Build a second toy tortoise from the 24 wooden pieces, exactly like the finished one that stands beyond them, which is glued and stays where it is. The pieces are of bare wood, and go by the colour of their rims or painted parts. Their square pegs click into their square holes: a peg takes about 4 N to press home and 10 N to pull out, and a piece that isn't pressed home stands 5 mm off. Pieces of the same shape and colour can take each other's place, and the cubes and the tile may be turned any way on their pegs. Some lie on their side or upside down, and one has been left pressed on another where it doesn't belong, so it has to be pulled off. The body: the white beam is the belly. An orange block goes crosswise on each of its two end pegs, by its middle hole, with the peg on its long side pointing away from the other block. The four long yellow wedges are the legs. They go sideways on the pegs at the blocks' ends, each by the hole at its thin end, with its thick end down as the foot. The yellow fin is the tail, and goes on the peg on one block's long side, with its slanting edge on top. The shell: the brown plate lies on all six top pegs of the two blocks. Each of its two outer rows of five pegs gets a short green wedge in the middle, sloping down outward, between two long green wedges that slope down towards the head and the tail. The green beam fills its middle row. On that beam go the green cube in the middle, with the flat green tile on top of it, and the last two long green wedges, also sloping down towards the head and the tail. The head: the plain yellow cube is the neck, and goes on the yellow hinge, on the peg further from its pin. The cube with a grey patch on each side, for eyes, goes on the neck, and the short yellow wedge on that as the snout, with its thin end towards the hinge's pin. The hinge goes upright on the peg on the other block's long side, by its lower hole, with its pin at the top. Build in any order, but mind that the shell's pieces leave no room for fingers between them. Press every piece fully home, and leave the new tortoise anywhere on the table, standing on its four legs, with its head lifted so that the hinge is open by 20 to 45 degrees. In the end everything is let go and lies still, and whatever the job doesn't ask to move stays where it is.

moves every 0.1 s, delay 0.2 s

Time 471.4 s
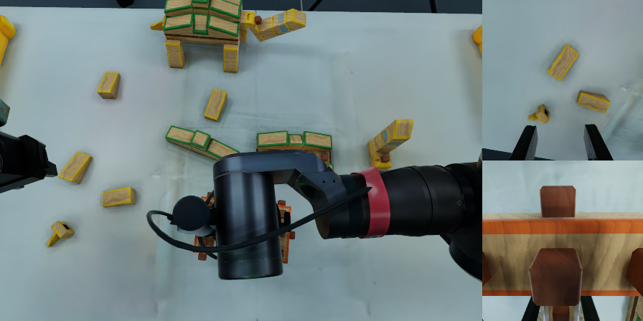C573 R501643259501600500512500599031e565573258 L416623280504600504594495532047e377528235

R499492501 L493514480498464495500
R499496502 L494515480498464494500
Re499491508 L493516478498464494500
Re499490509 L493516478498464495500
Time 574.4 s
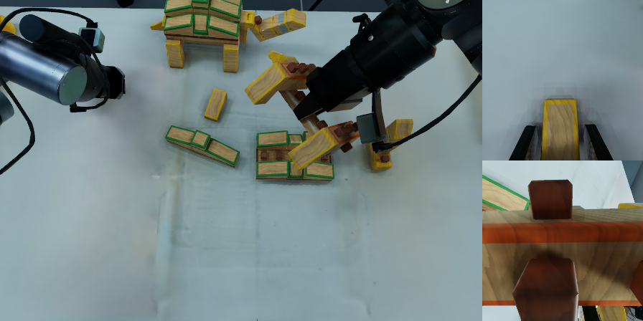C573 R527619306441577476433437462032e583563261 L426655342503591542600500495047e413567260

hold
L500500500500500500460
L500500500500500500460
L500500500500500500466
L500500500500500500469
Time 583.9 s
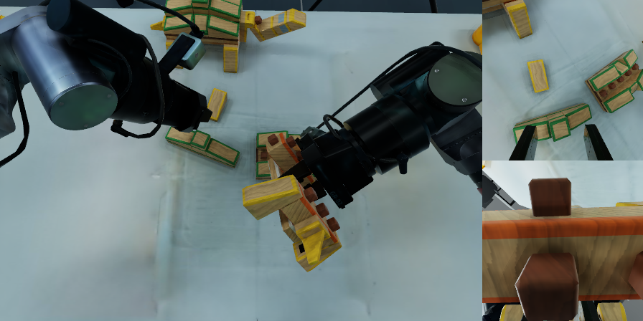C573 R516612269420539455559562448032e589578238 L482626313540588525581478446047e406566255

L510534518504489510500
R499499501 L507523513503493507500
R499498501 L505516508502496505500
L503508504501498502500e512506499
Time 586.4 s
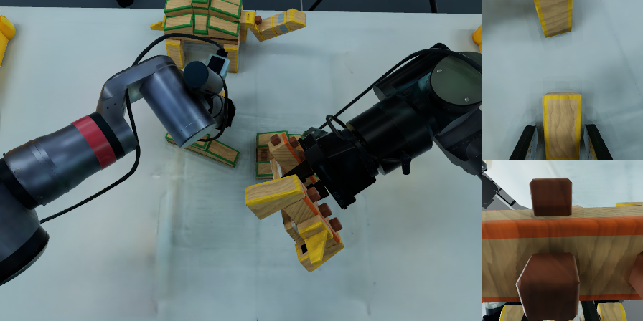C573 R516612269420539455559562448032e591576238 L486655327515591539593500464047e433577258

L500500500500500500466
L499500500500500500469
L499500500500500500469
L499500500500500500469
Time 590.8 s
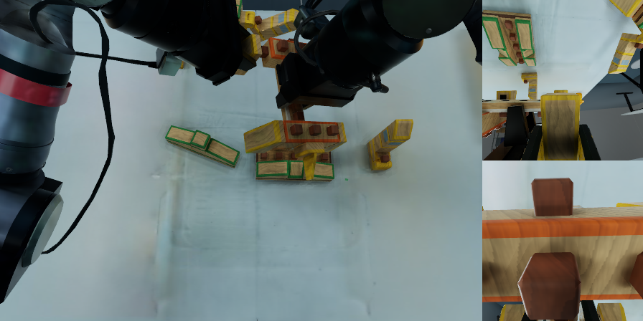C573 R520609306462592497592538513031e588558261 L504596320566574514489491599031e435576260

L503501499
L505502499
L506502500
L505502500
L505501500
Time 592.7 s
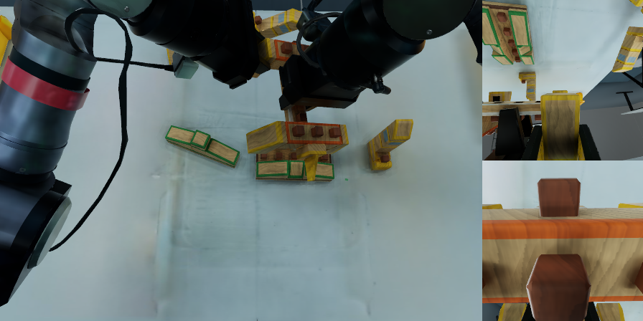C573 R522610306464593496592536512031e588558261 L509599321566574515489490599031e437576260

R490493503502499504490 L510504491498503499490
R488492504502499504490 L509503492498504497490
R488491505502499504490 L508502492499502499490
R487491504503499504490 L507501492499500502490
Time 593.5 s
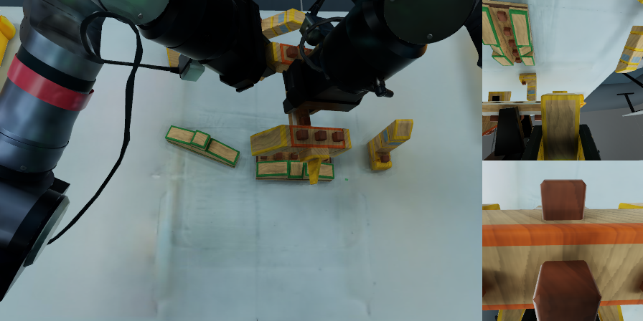C573 R523611305465594496593535512031e588559260 L511600320565575515489490599031e437576261

R496497502 L495497501
hold
hold
hold
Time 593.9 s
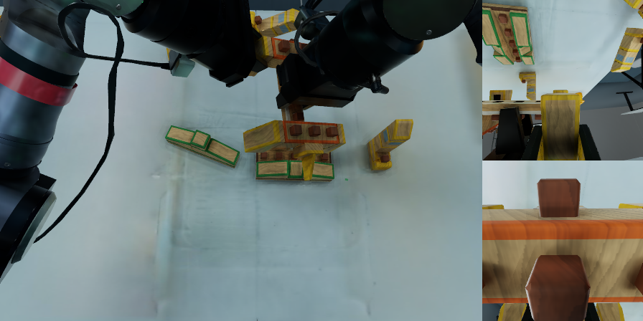C573 R520609306462592497592538513031e588559261 L508598321566574515489490599031e433575261

L500500500500500500517
L500500500500500500517
L500500500500500500515
R501501499
hold
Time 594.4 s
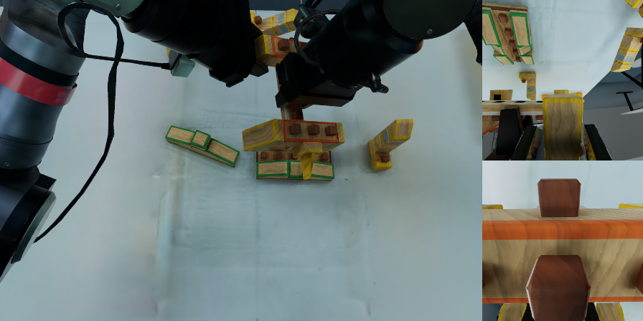C573 R520609307461592498591539513031e588559261 L508598321566574515489490599046e433575261

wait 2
L491495498
L484489496
L468490492500500505500
L458493486500502509500
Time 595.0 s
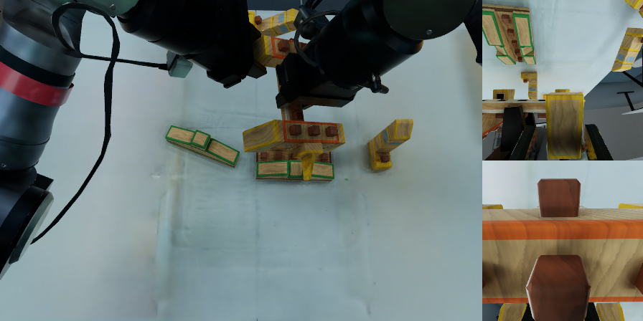C573 R520609306462592498591538513031e588559261 L506597320566574515489490599047e431574261

R500498495498506499490 L447499481500503513500
R499497490496512498490 L441503477499503515500
R498495482493521496490 L440509476499504515500
R498493477490528494490 L441514476499504514500e453485482
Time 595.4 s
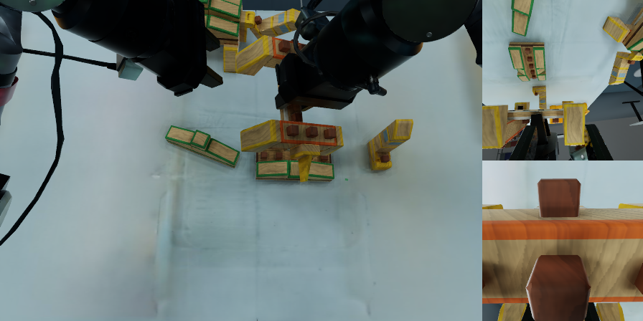C573 R519608305462593498592538506031e588559260 L488595313555582512495489599047e421572259

R497499471490532494490 L441518475499503513500e451482478
R496506467491535494490 L439520475499503514500
R495517461491535494490 L441520474498504513500
R494524461491535494490 L441518475498504513500
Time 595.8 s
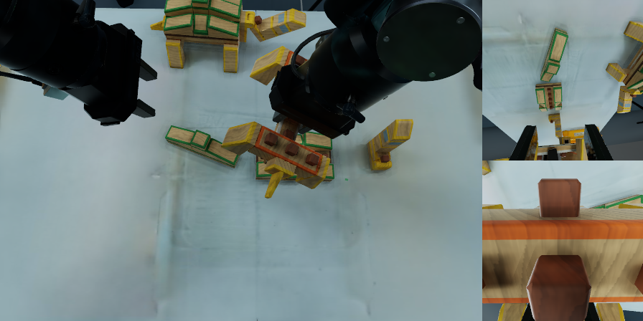C573 R518607295470595500587528460031e588561258 L465601303539592508503490599047e404567252

R494527459491535494490 L441520475498503513500e463474472
R493527459492536494490e493519486 L442522475498503514500e465470471
R493531460492536494490e492518485 L444525475498504515500
R495534462493535494490 L450527477498504513500
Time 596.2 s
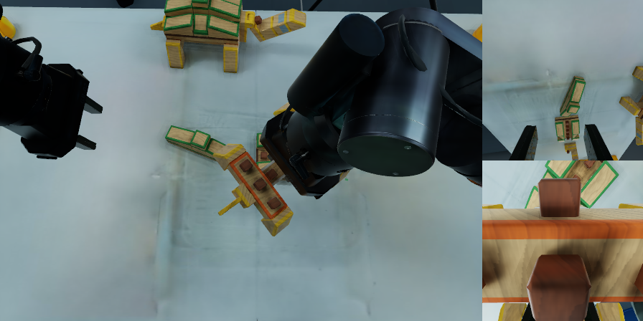C573 R516616280479598502554513417031e586570252 L442609294522597505510493599047e390561241

R495540464494535495490 L459524481497503511500
R495544466495534496490 L466520484497503509500
R497541473496526496490e491517477 L476515490498502506500
R497536479497519497490e493511484 L483511492499501504500
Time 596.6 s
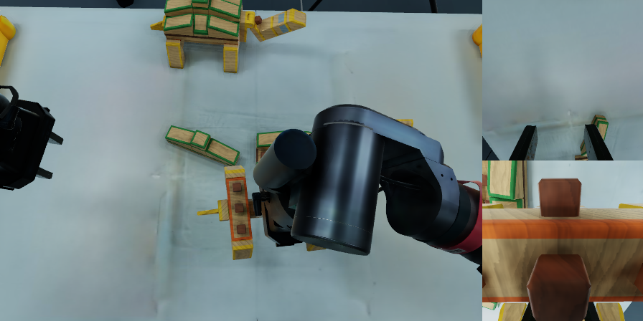C573 R514631266488599503504503400031e581579244 L423618286505600501517498599047e383555232

R499527490499510498490 L491505497
R500520494498503500490 L496501499
R500510499
R500504499
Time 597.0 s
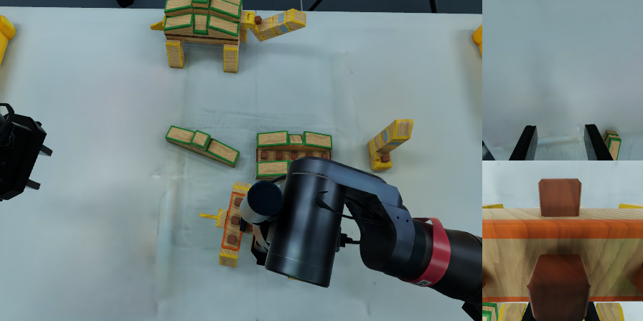C573 R513644260492600502481500402031e578584237 L417622283501600500519500598047e382554230

hold
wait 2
R500507498
R500514498499499500490
R500514498
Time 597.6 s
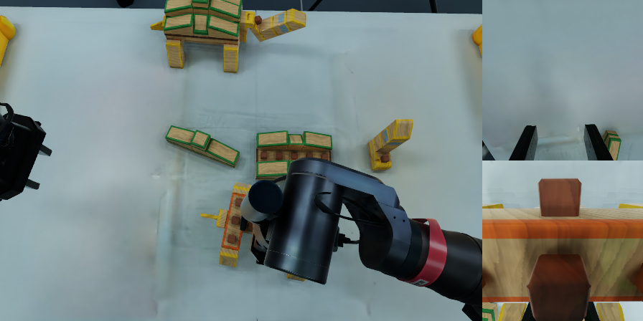C573 R513646260491600501481500402031e578584236 L417622283501600500519500598047e382554230

R500511499
R500507500
R501505500
R500502500
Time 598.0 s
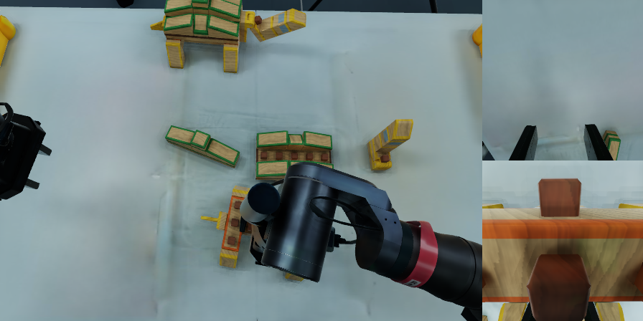C573 R512650259491600501482499402031e578585235 L417622283501600500519500598047e382553230

hold
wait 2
R500500500500500500517 L510499504499501497500
R500500500500500500517 L520497507498502495500
R501491500500500500515 L539496512496504489500
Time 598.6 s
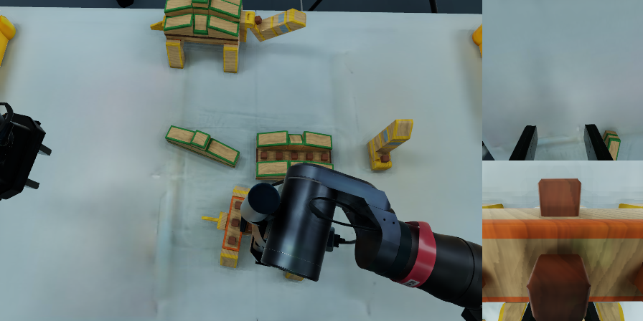C573 R513651259492600500482499402032e578585235 L418622284501600500519500598047e382554231

R501481500 L551496517495505485500
R510470504501498500500 L560502521495505484500
R519463508501497499500 L563508522496505484500
R534459513501495498500 L566511522496505484500
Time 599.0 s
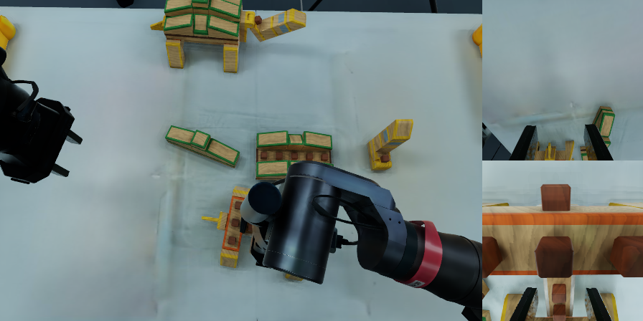C573 R513646259491600500482499402047e579584236 L433621289516599494524502597047e389560239

R541456516501494498500 L565512522496505484500
R550462519501494498500e545460515 L563515520496506485500
R553468520501493498500e548453510 L559517519496505485500
R560474523502493497500 L549517515496504487500
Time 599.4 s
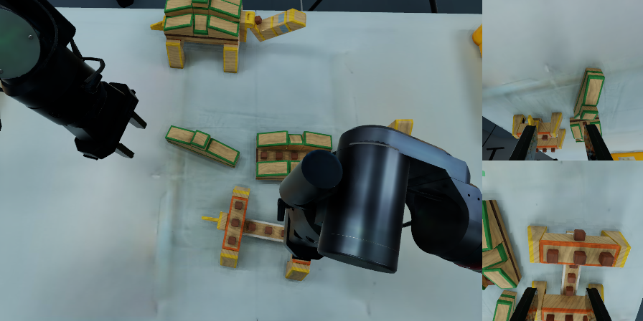C573 R524632262493600500489499401047e588577239 L455625297534593487530502595047e401568249

R560478522502494498500 L539517511497503489500
R561481520501494497500 L528513507498502492500
R561482520500494497500 L520509504498502494500
R560492520500494497500 L511504502499501497500
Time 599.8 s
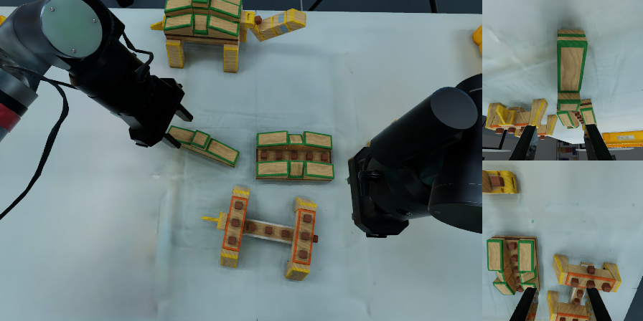C573 R549620271495600500502500400047e608557239 L475633304550584480536500593047e417573257

R558502518500494497500 L505501500
R547510513500496497500 L503500499
R538513511500497498500 L502500498
R526511507499497499500 L502500498
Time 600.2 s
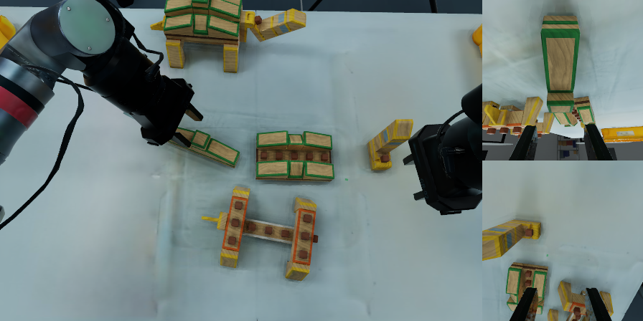C573 R572618278498600500512501401047e617543233 L478634305553582479537500593047e421573259

R519508505 L502500499
R508504502e500504497 L502500499
R504501499
hold
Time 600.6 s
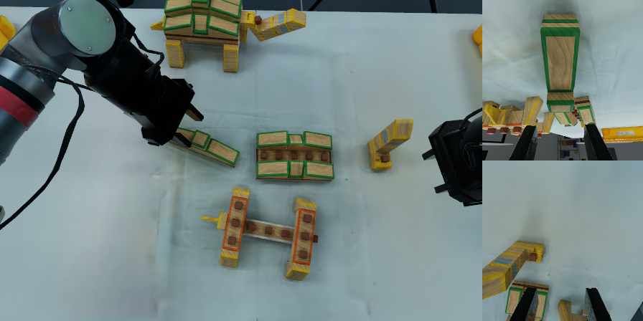C573 R581622281500600500516500401047e618541231 L479634304553582479537500593047e421573259

hold
hold
L504508498
L507517497500501500500
L508525496
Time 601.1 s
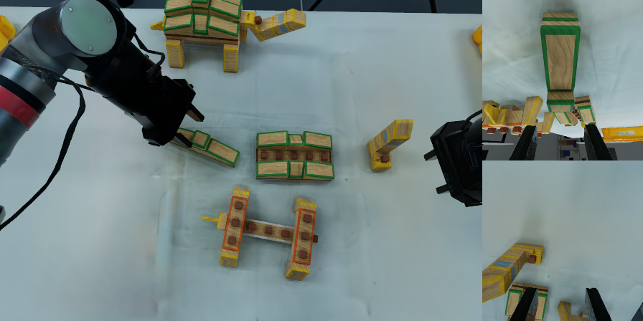C573 R582622281500600500515500401047e618542230 L479635304553582479537500593047e422573259

L508527496
L506522497
L504518498
L502510500
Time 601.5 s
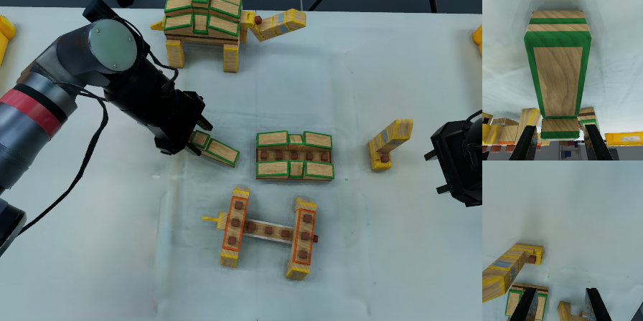C573 R582622281500600500515500401047e618542230 L482644303553582478538500592047e426575259

L501504499
hold
hold
L499500500500500500460
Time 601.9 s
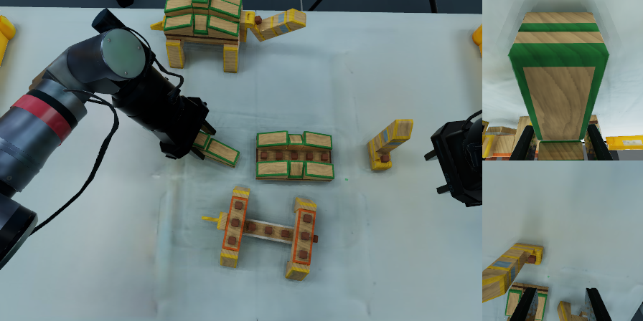C573 R582622281500600500515500401047e618542230 L483647302553582478538500592047e428576259

L499500500500500500460
L499500500500500500466
L499500500500500500469
L499500500500500500469
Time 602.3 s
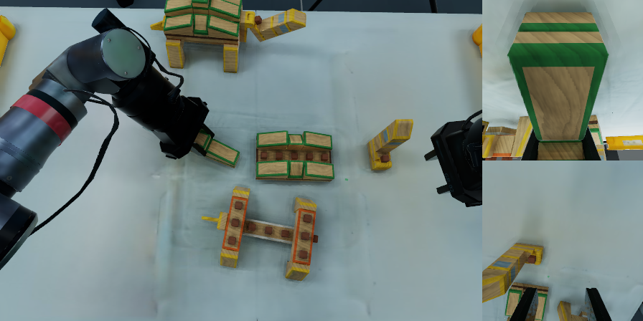C573 R582622281500600500515500401047e618542230 L483647302553582478538500592031e428576259

L499500500500500500469
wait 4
L500489500
L500478500
L513470501500498500490
L525467499500495500490
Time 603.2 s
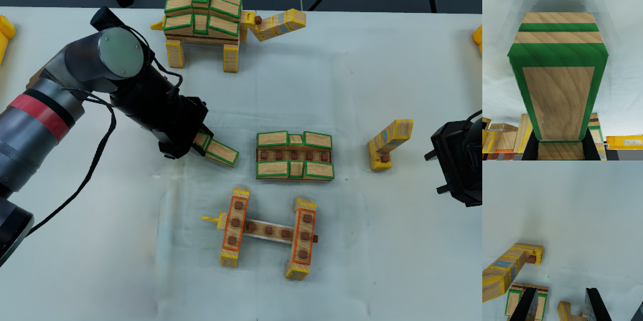C573 R582622281500600500515500401047e618542230 L483644302553582478538501592031e427576258

L546469497501492500490
L558474496501490500490
L570479493501491499490
L571481494501491499490
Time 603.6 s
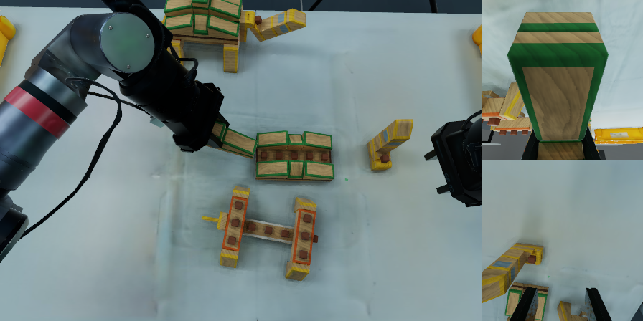C573 R582622281500600500515500401047e618542230 L495633302554583483527502596031e428576258

L571486493501491499490
L569489493501491498490e543503500
L559496493501492498490
L549503494500492499490
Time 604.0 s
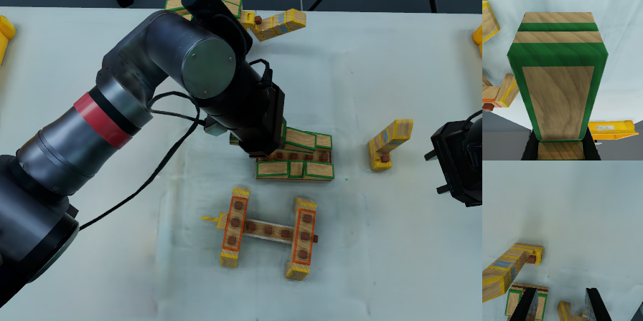C573 R582622281500600500515500401047e618542230 L522627299556583493512501599031e441578259

L528510496500496500490
L513513497e504496504
L503509500e497496505
L500503501
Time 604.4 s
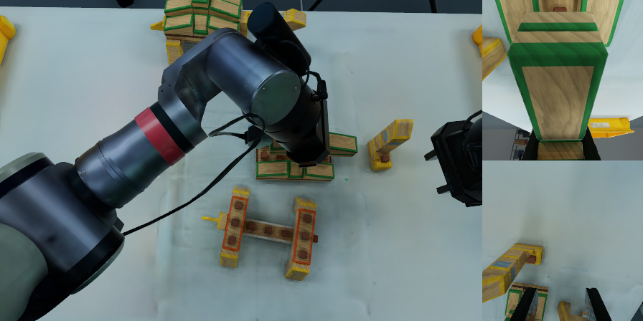C573 R582622281500600500515500401047e618542230 L538629297558582498503501600031e452578257

hold
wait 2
L492501500
L482504499
L482509499
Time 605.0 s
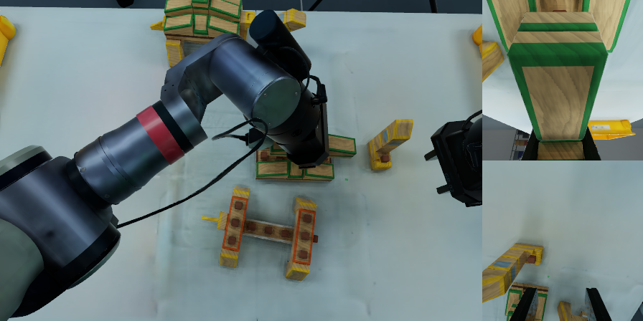C573 R582622281500600500515500401047e618542230 L538630297557582498503500600031e451578258

L490511500
L497506500e495497504
L499503500e495496505
hold
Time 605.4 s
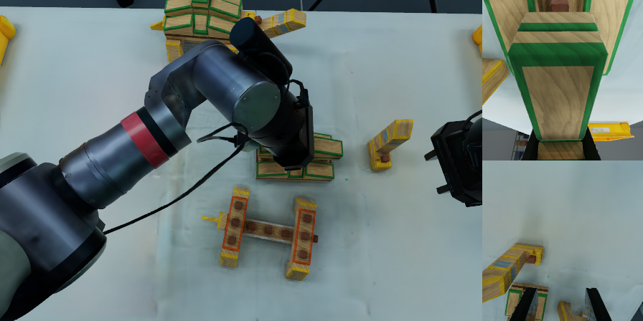C573 R582622281500600500515500401047e618542230 L533634297557582498504500600031e447579257

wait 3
L499501500
L498503500
L499504500
L499505499
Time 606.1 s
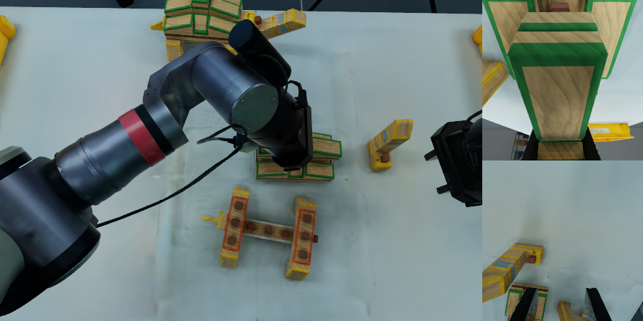C573 R582622281500600500515500401047e618542230 L532634297557582498503500600031e446578259

L500504499e497496504
L501504498e497495505
L499503500
hold
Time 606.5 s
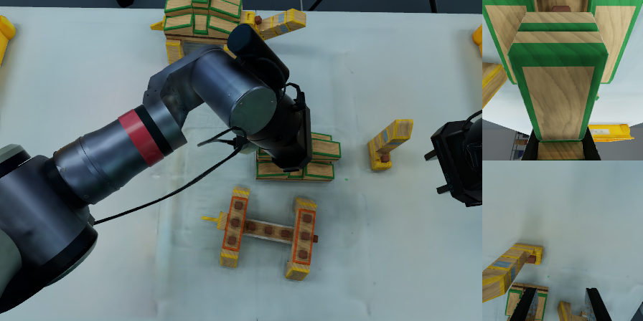C573 R582622281500600500515500401047e618542230 L532635297558582498503500600031e446578259

hold
hold
L500505500
L500509500
L501509499
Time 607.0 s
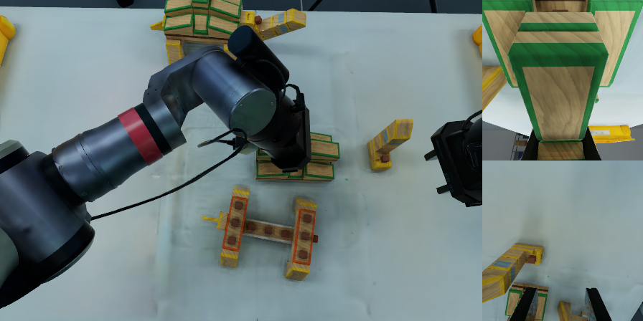C573 R582622281500600500515500401047e618542230 L532636297557582498503500600031e445577260

L501507499
L501506498
L501505498
L502504498e499496504
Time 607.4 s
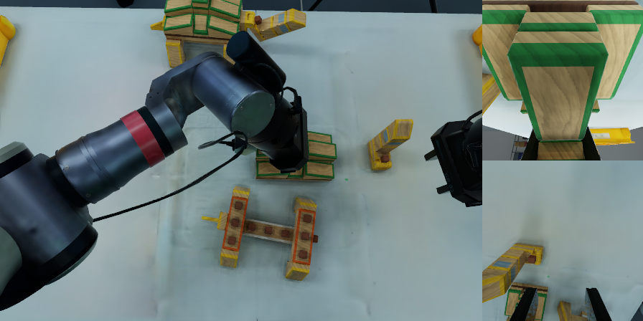C573 R582622281500600500515500401047e618542230 L532639298557582498503500600031e446577259

L501504498e499495505
L499503500
L499502501
hold
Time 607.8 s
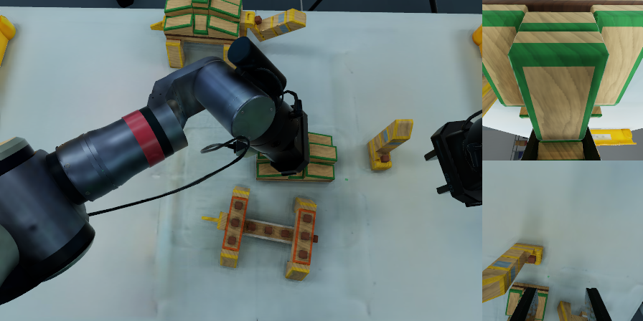C573 R582622281500600500515500401047e618542230 L532641297557582498503500600031e446576260

hold
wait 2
L500502500
L500504499
L500506499
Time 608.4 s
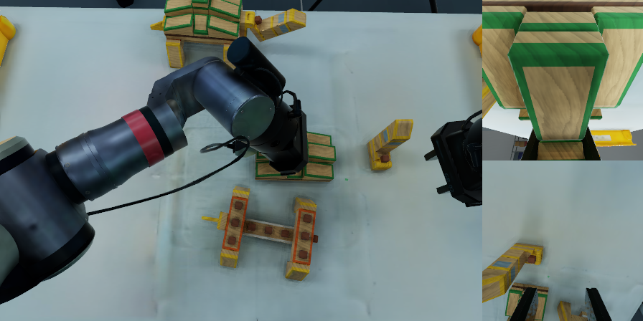C573 R582622281500600500515500401047e618542230 L532641297557582498503500600031e446576260

L499508499
L498509498
L497510498
L496510498e497499502
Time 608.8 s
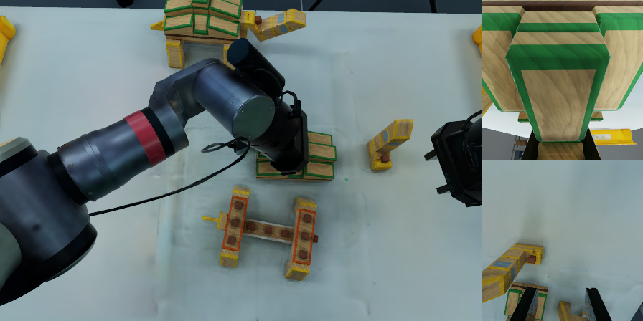C573 R582622281500600500515500401047e618542230 L532642298558581498504500600031e446576260

L494510497500500500490e495499501
L492510497500501500490
L492510497499500499490
L494509497499500502490
